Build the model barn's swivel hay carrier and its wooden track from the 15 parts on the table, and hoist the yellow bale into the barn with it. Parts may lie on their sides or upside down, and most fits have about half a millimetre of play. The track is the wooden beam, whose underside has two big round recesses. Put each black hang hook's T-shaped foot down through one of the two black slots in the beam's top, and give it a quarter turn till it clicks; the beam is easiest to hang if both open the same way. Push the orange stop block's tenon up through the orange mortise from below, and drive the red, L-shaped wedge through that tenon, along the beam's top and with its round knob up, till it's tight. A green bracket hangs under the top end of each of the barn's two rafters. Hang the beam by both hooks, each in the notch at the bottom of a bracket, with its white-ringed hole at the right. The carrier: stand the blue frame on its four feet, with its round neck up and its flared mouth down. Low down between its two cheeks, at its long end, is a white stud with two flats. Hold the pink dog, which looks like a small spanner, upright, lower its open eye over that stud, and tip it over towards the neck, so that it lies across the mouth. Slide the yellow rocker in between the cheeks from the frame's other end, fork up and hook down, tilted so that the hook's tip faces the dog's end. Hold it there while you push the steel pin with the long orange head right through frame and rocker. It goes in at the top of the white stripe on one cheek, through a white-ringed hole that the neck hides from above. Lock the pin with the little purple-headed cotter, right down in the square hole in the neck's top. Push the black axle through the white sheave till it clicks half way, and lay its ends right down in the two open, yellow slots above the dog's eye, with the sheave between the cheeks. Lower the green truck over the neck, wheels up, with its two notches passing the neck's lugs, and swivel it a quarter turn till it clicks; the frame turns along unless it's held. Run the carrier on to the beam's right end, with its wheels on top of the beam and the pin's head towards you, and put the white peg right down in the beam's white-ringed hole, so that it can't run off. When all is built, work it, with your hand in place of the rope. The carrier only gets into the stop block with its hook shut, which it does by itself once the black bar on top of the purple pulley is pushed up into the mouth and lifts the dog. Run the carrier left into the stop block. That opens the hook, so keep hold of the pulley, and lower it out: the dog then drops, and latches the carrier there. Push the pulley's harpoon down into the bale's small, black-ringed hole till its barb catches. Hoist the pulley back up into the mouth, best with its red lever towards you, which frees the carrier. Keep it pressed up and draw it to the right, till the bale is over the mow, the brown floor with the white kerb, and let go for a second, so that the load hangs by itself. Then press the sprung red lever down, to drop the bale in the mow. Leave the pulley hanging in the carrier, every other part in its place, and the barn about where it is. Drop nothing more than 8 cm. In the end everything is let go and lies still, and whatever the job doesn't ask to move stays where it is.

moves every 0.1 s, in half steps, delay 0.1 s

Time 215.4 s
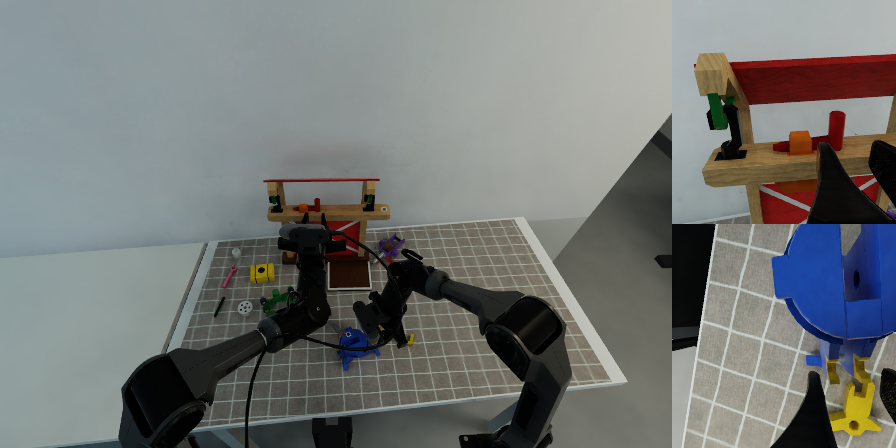C549 R526710339477596486460503592037 L490647383504506600600502496029

L462592496465534533500
L451606494457534532500
L442614493451532528500
L425616493448526524500
L414618491447522522500
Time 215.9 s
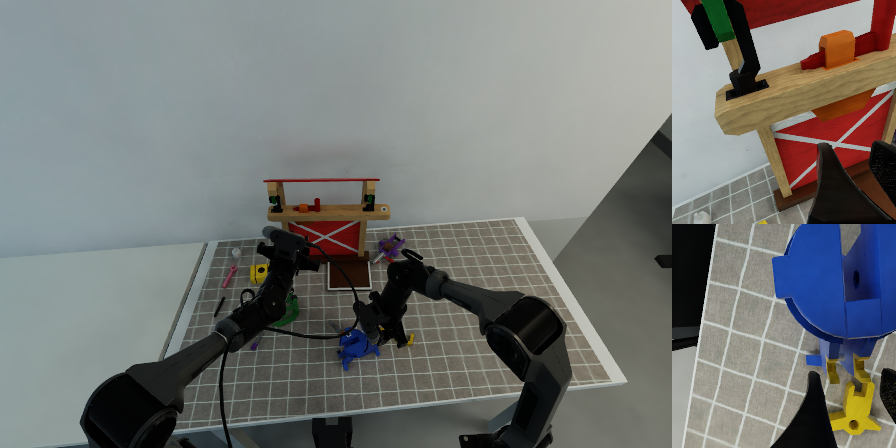C549 R526710339477596486460503592037 L479666382520535591595516473029

L401612491447514516500
L394604488448510514500
L386596490448502511500
L381592493449496508500
L373584497451490504496
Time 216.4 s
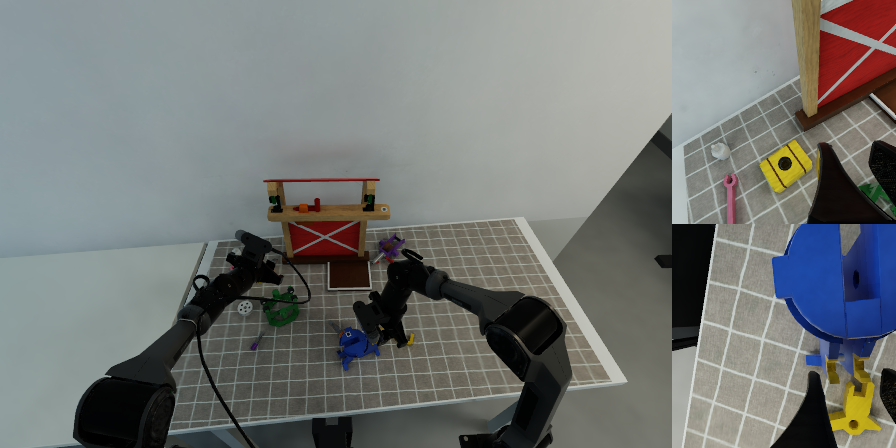C549 R526710339477596486460503592037 L456687380521567571591513461029

L370578499454486502500
L374574501459484498500
L378572506465482496500
L397568512472484496500
L413566520476484495500
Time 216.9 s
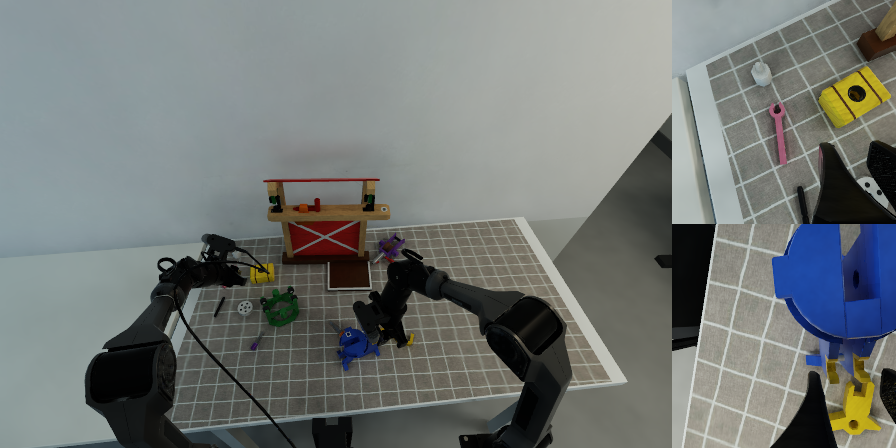C549 R526710339477596487460503592037 L430703380514585551595503469026

L442560526485490496500
L464554529493492498500
L484536522
L492516516
L495502514
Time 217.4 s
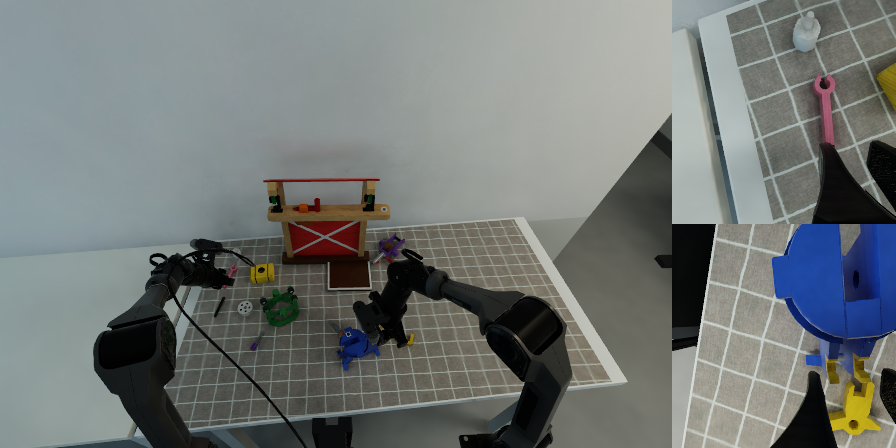C549 R526710339477596487460503592037 L420713382512589543597499475026

L497498512
L497500512
L497500512
L498500511
L498500511
L498500511
L498500511
L498500511
L497500510
L496500505
hold
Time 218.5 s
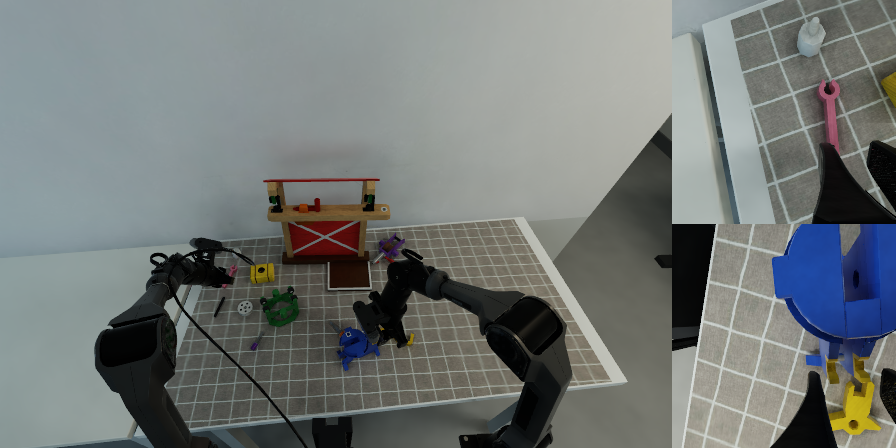C549 R526710339477596487460503592037 L419713384512589544597499476026

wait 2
L506516511
L509526518499502498500
L509532523
L513526518
L511522514
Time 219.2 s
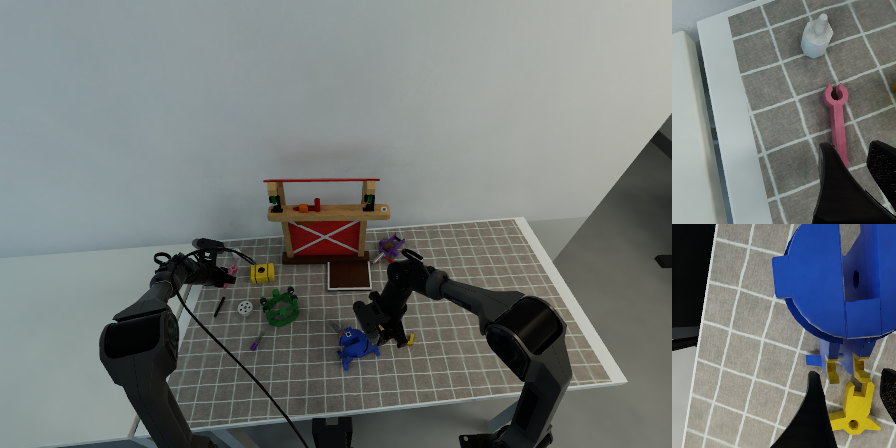C549 R526710339477596487460503592037 L420717386513589544597498476026

L509518513
L507516512
L507514512
L506512511
L507512510
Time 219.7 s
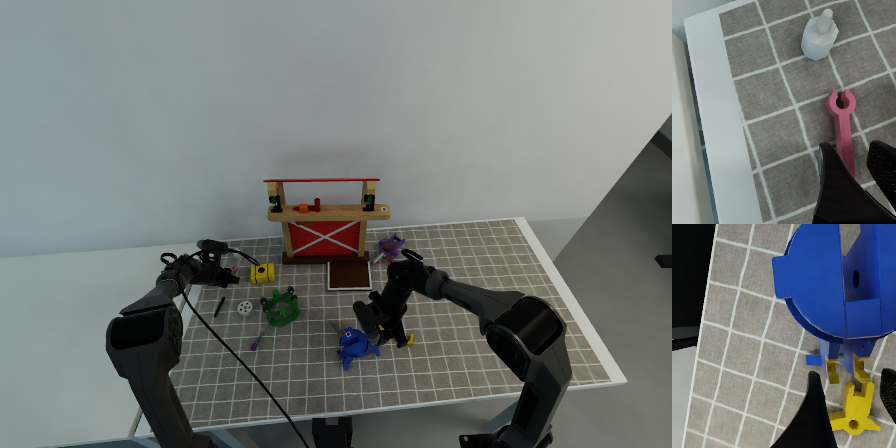C549 R526710339477596487460503592037 L420721389513589544597498476026

L507512510
L506508505
L505504504
L504500502
L504500502
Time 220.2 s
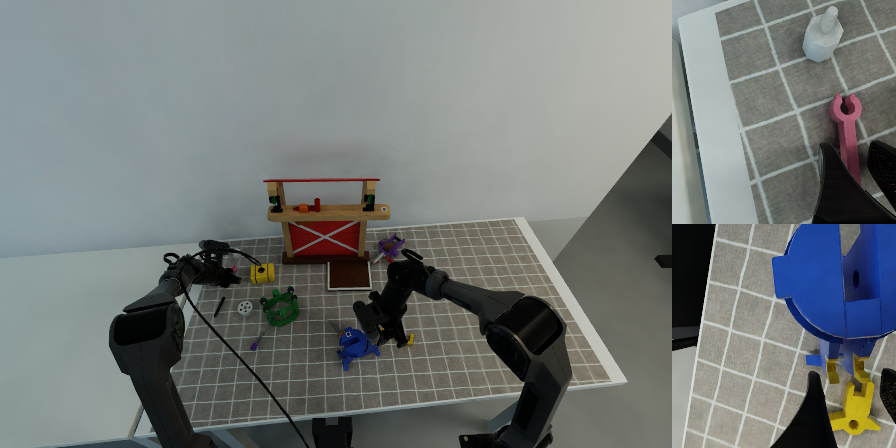C549 R526710339477596487460503592037 L421723390513589544597498475026

L506500501
L504500499
L504500499
L504500499
L504500499
L504500499
L504500499
L504500499
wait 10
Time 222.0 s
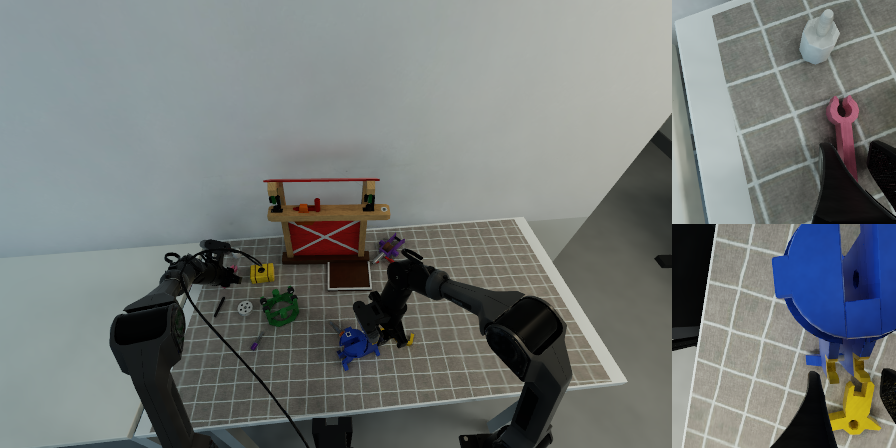C549 R526710339477596487460503592037 L421723390513589544597498475026

hold
hold
hold
hold
hold
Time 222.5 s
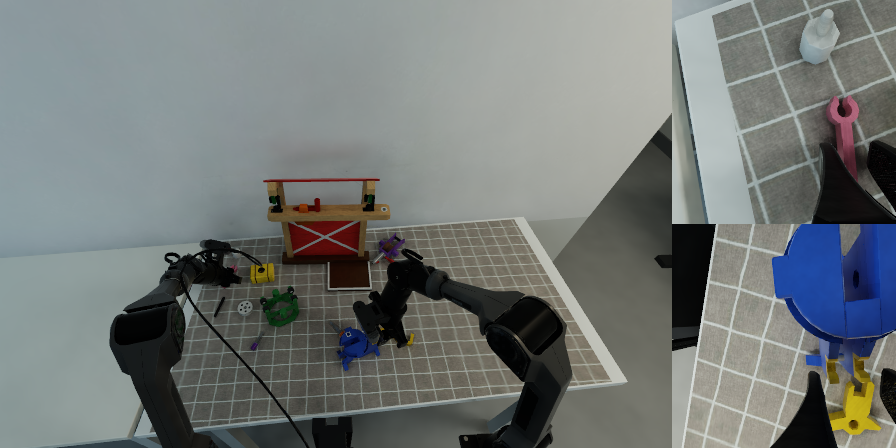C549 R526710339477596487460503592037 L421723390513589544597498475026

L500502500500500500475
L500500500500500500475
L500502500500500500489
L500502500500500500494
L500500500500500500494
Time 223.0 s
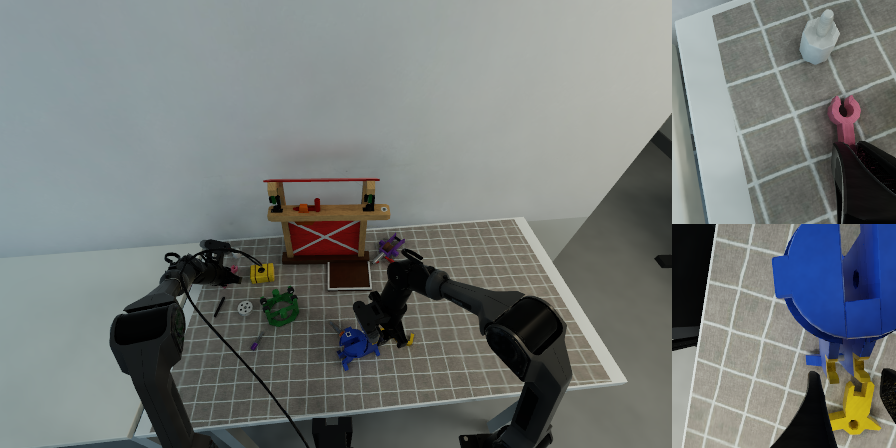C549 R526710339477596487460503592037 L421723390513589544597498475007

L500500500500500500494
R504474499512508493500 L499476498
R506448498524514489500 L499450498
R507410500540524490500 L518428491496494491495
R508390501548532494500 L539414489494486482495
R508378504552540504493 L579422476488474464495
R506376505554542512493 L611434468483468450495
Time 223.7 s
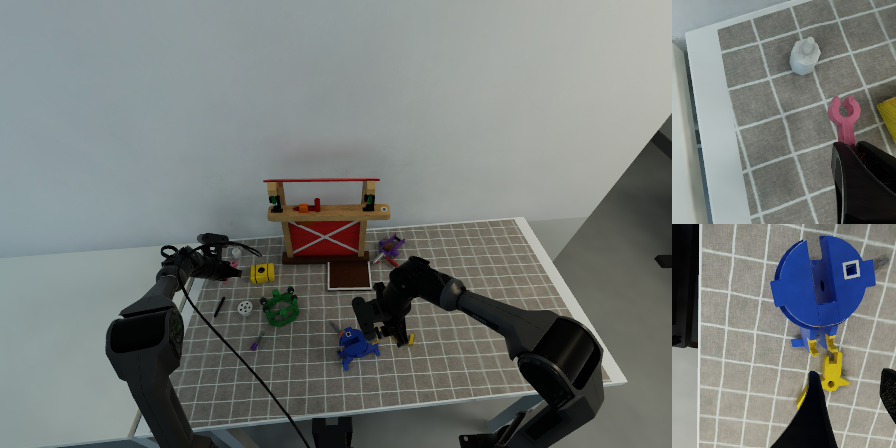C549 R527694340481598511472484595035 L425714389516589543598492480007

R500384507551540522493 L631446463479464441495
R494392509549536529500 L642452460476462438494
R483416515539530533500 L645458458474462437494
R477434519535524534500 L647460454471462437494
R471474529525516527500 L649462450466464438494
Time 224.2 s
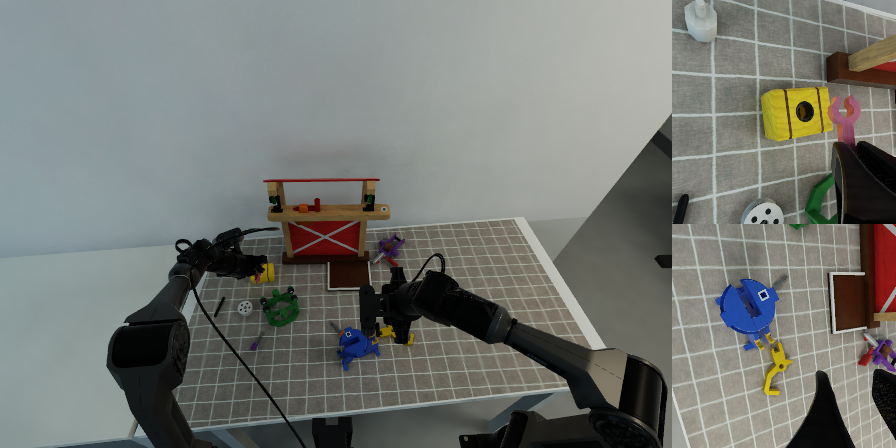C549 R527670342475584548502450587027 L451703383538584538589455509007

R467504537517510520500 L650460447464466437494
R475514526508504511500 L647458444462468439494
R482516516504500505500 L646456442460470440494
R490514507 L644454439457472442494
R494514505 L641452438454472442494
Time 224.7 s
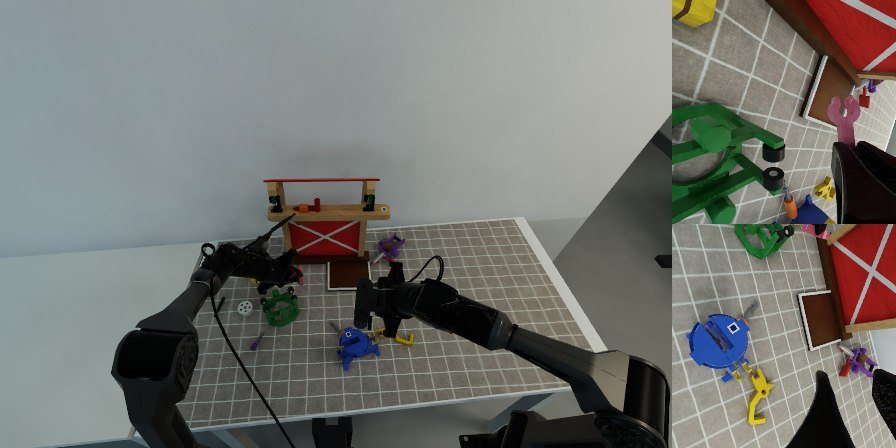C549 R523668346469576558513443581027 L480695375562572532559431541007

R494514505 L636452435454474444494
R494512505 L633450434452474446494
R494512505 L618454438454478452494
R494512505 L606456444456480458494
R494512505 L582462457465484466494
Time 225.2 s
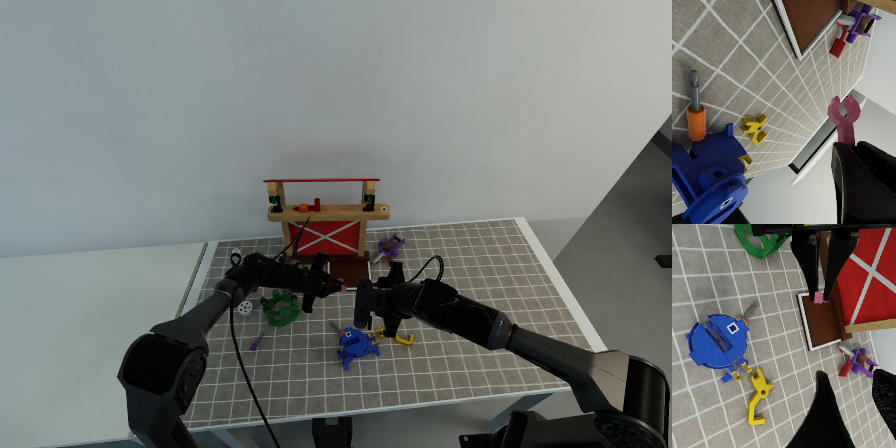C549 R523668346470576558513443581027 L507687363579556524524434571007

R492512503 L568466465471486474494
R494510502 L541476478483490483494
R498508501 L519484489491494492494
R498506501 L505492496
R498504501 L500494497
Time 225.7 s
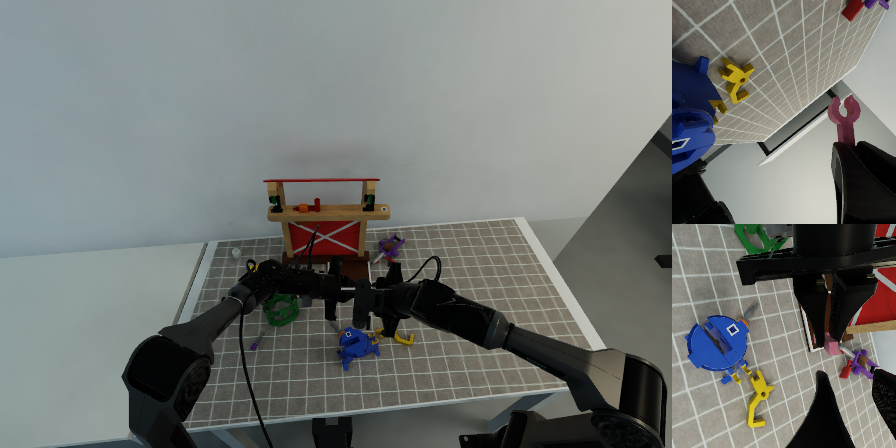C549 R522669347469576558512443581027 L518684358584549524510443582007

R498504501 L500494497
R498504501 L501494494
R497504500 L501492494
R497504500 L502492496
R497504500 L502492496
R497504500 L502492496
R497504500 L500492497
L500492497
L500492497
L500492497
L500492497
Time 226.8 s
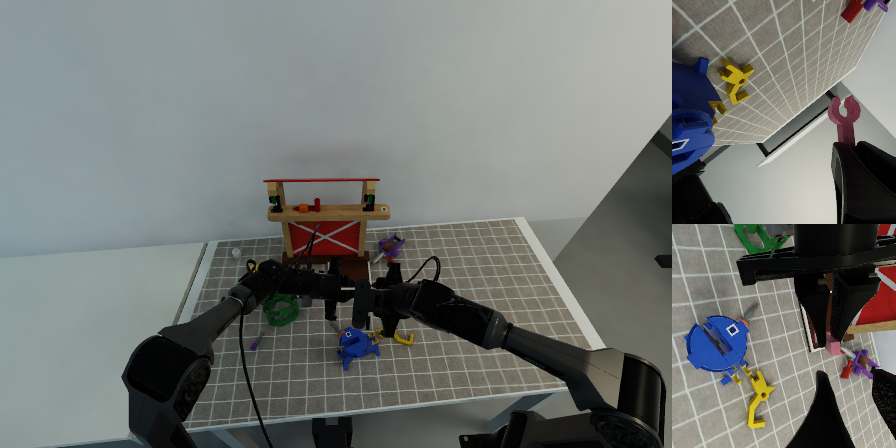C549 R522670347470576558512443581027 L518684358584549524510443582007

L500494497
L500496497
L500498497
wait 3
R496512511498498501500
R491522519
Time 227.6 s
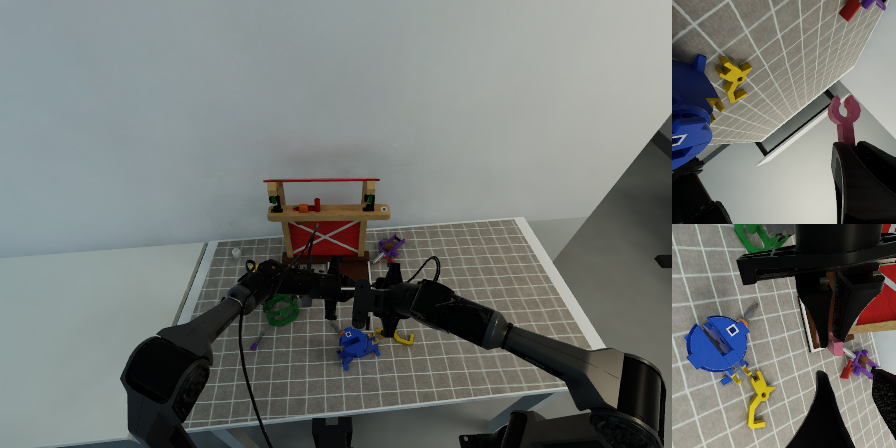C549 R522670347469576558512443581027 L518683358584548524509443582007

R488528521498496504500
R489524516
R490518513
R491514512
R493514510
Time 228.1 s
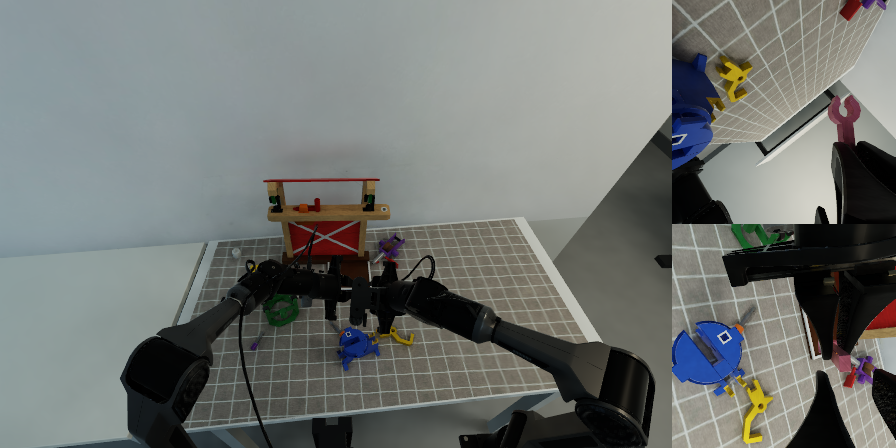C549 R520674351468575557512443582027 L518683358584548524509443582007

R494512509
R494512509
R494512509
R494512509
R496508505
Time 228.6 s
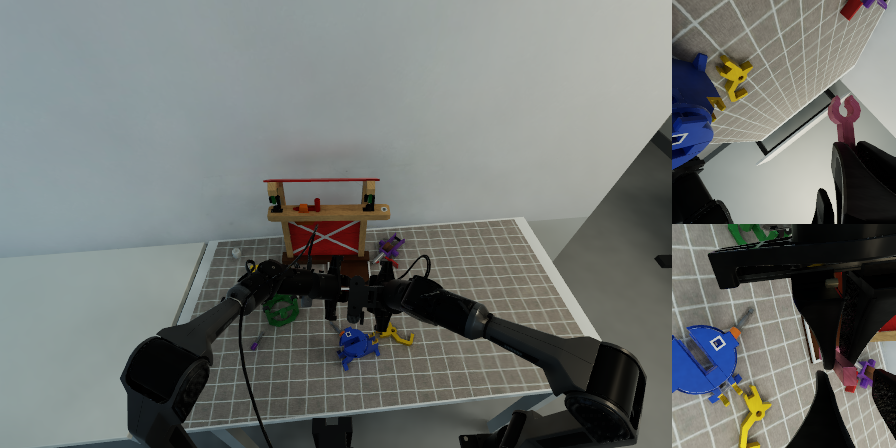C549 R519677353467576557512444582027 L518683358584548524509443582007

R500504503
R500500500498500501473
R500500500498500501473
R499500498498500501488
R500500500498500501494
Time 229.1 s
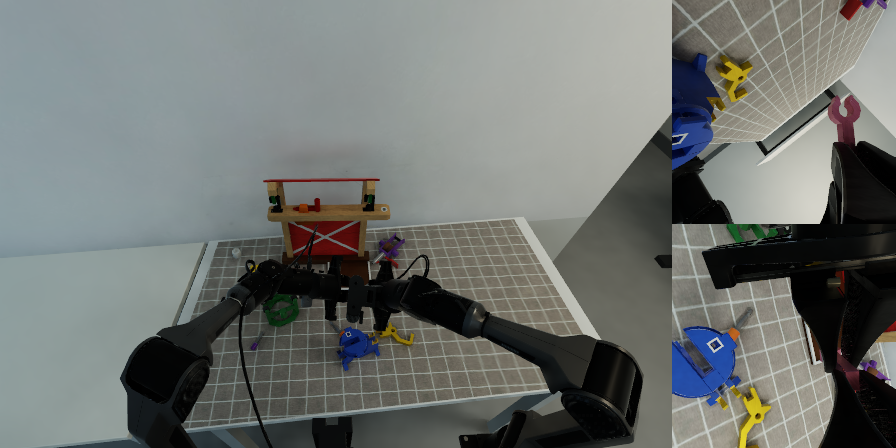C549 R519678354467576557512444582007 L518683358584548524509443582007

R500500500498498501494
R500500500498498501494
hold
hold
hold
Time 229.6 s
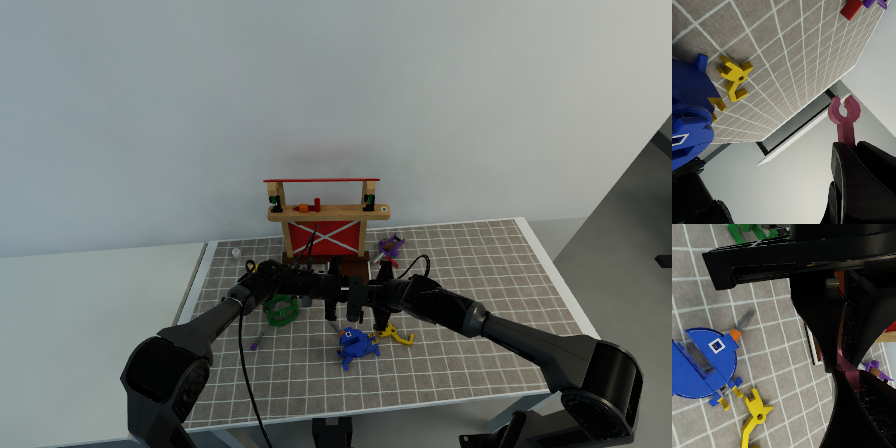C549 R519678353467576556513445582007 L518683358584548524509443582007

hold
L500498500499500498514
L500498500500500500511
L488492497500502500508
L476488495
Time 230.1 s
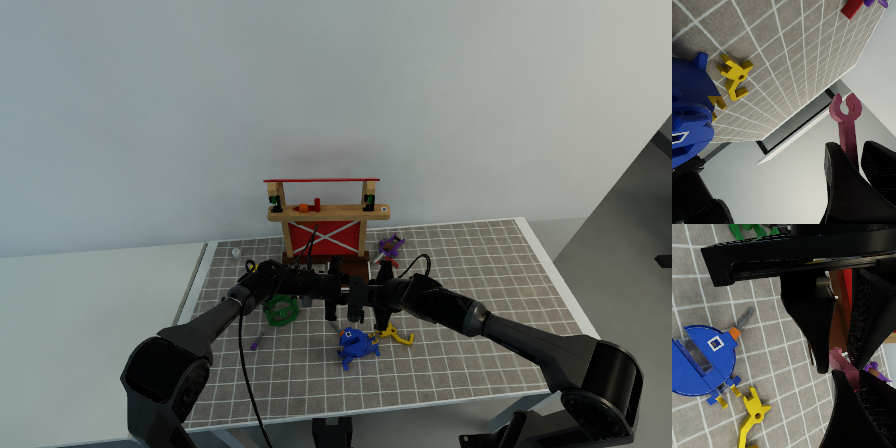C549 R519678354467576556511444582007 L518683357585548523509443582018

L470488493
L472494493
L477498492
L480498493
L481498494
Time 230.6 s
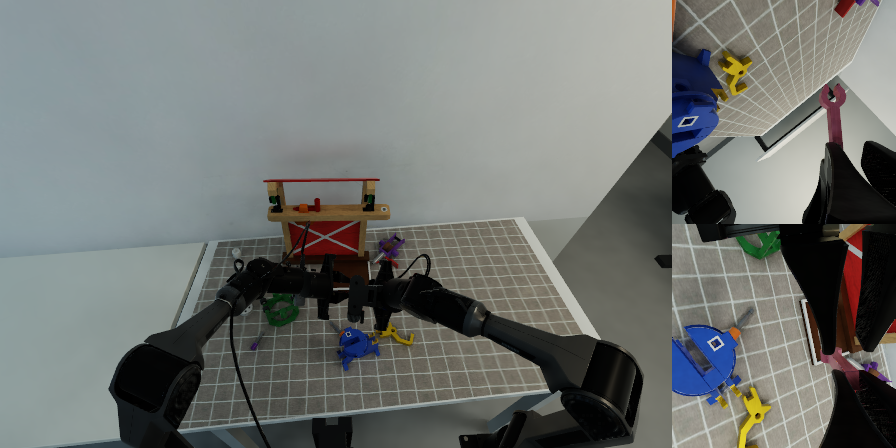C549 R519678354467576556511444582007 L513679356585547523509442581018

L481500494
L481500494
L484502495
L488504497
L493506498
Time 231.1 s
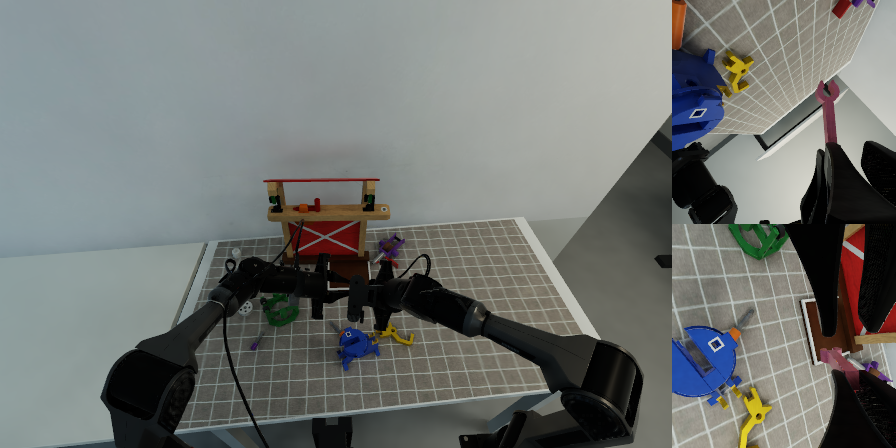C549 R519678354467576556512445582008 L511677355585547523509442581018

L496508498
L496508498
L497508500
L497508500
L497508500
L497508500
L497508500
L497506500
L497506500
L498504501
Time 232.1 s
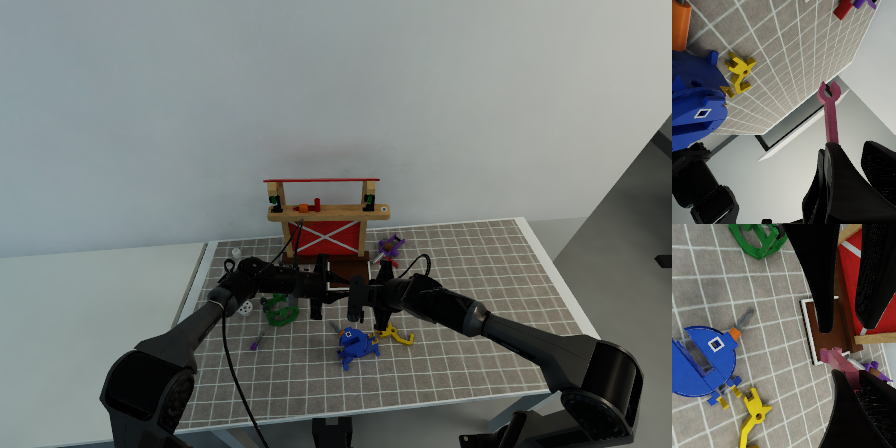C549 R519678354467576556512445582008 L510677355585547523510443581018

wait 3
R508516494490512503494 L481508494512506513500
R517532490478526507494 L462514488525512524500
R529552481463540510494 L437522479540520538500
R538568477454550512494 L422524475549526546500
R541574472450554510494 L412526475552530554500
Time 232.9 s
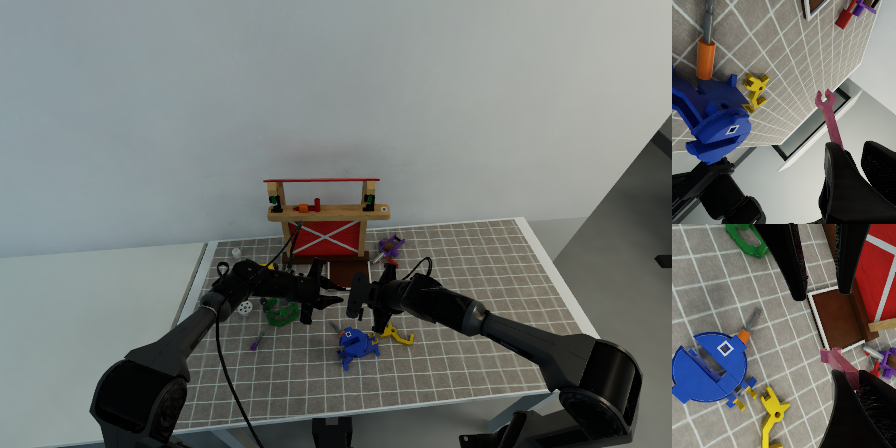C549 R521682352470580551526455585008 L504680352580555523524435572018

R541572468448558511494 L406526477552532556500
R538566464450558510494 L402524478550532558500
R537564463450558510494 L399522480548534559500
R533556463455552506494 L397520484548534562500
R530550463459548505494 L393516487548534562500
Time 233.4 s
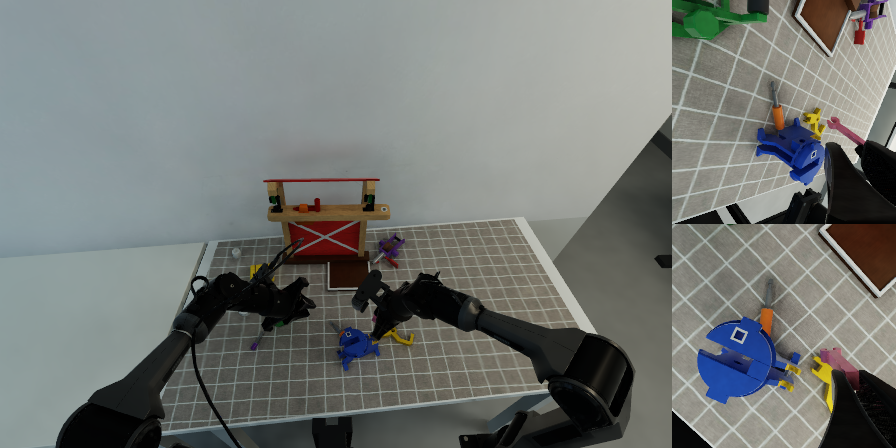C549 R528694345479592533562486577008 L486684345561574527563434540018

R523540468467540502494 L392512488544534562500
R521532472471534501494 L390508489544536562500
R516522481480520500494 L391504491540536565500
R510516487488510497494 L391500491539536566500
R508512491492502496494 L399494495534532562500
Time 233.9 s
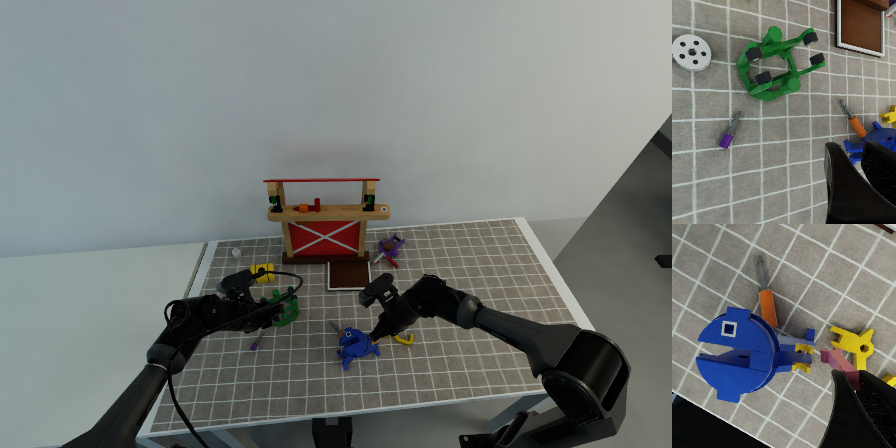C549 R531700341482596521579502561008 L464687339535587536592461504018

R507510492495500496494 L408492496530528557500
R507508492 L424490499524522547500
R506508495 L438488501520520540500
R506506495 L464490505513512525500
R506506495 L482492509509506513500
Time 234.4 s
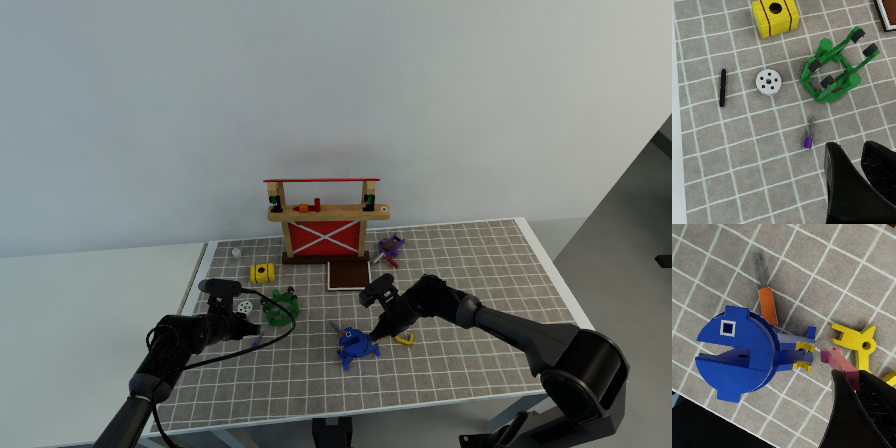C549 R532700340482596520580502560008 L448687336512589545599495484018

R506508495 L494494509507502502500
R506508495 L499494508506502501500
R506506495 L500492510506502501500
R506506495 L503492510507502500500
R506508495 L502494509506500498500
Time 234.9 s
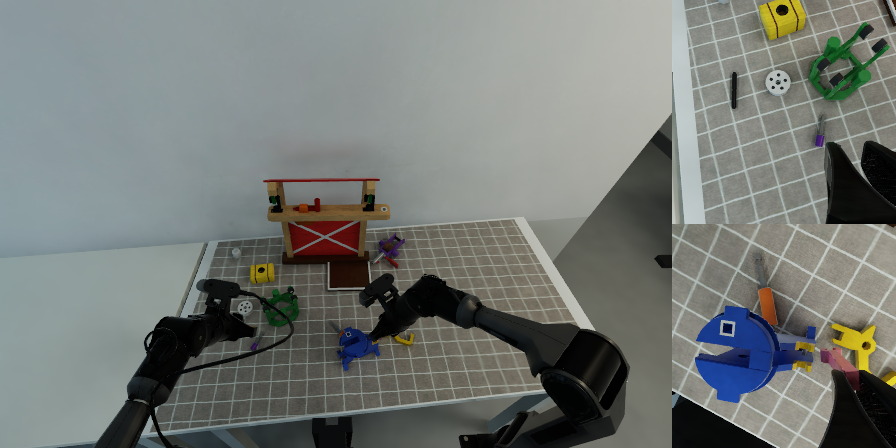C549 R532700340482596520580502560008 L446687336509589546598499482018

R506508495 L503494510
R506506495 L503494510
R506508495 L503494510
R506508495 L504492509
R506508495 L504494509
R505506494 L504494509
R505508494 L503494510
R506506495 L503494510
R505506494 L504494509
R505506494 L504492509
R506506495 L504492509
R506506495 L503494510
R505506494 L503494510
R505506494 L504492509
R505506494 L504494509
R505506494 L504494509
R505506494 L504494509
R504506495 L504494509
R503504498 L503492510
L503492510
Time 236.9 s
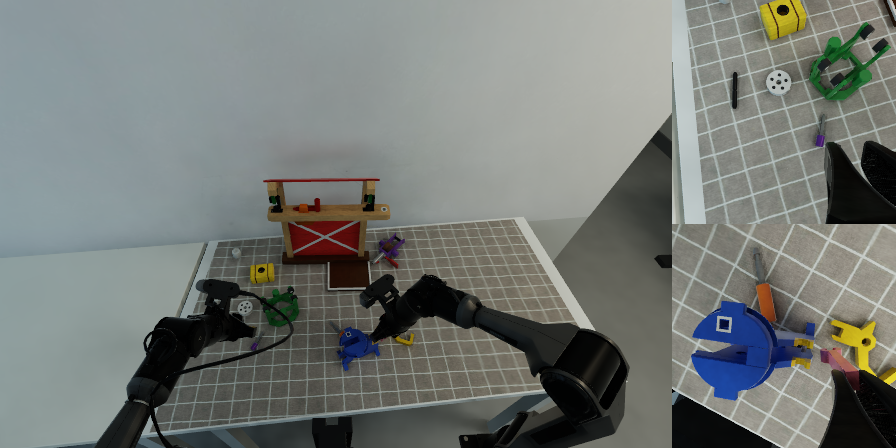C549 R532701340483597519580502560008 L446687336509588546598499482018

L504492509
L504492509
R493498498 L504494509
R485496496502498499494 L504492509
R485496496 L504492509
R484494499 L503494510
R488492504 L503492510
R488492504 L504494509
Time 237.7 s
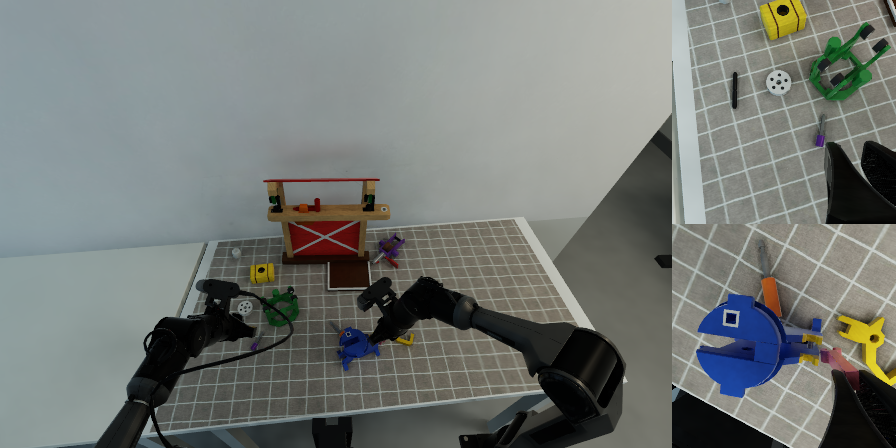C549 R531701338484597517580502560008 L446687336509588546598499482018

R489492508 L504492509
R488492511 L504492509
R490492513 L503492510
R489490516 L503492510
R492490513 L504494509
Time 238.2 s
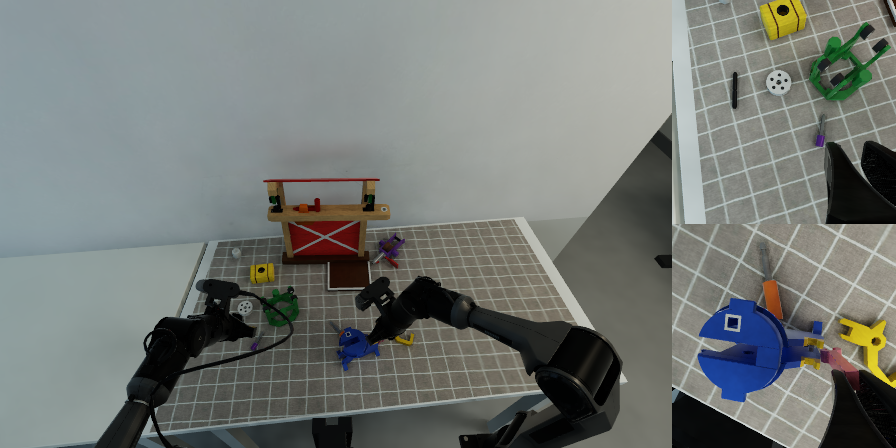C549 R530702338484597517580502560008 L446687336509588546598499482018

R493490510 L504494509
R492492506 L504492509
R488492504 L504492509
R490492503503506500494 L504494509
R490492500503512500494 L503494510
R490492500503518500494 L503492510
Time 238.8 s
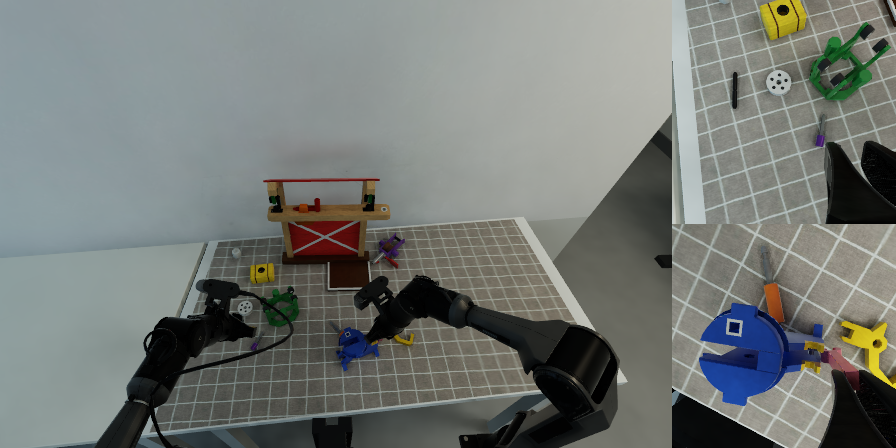C549 R530701339485597518581502559008 L446687336509588546598499482018

R491492502503520500494 L504492509
R491492502504520502494 L504494509
R491492502504520502494 L504492509
R488492501504518502494 L504494509
R488492501504514502494 L504494509
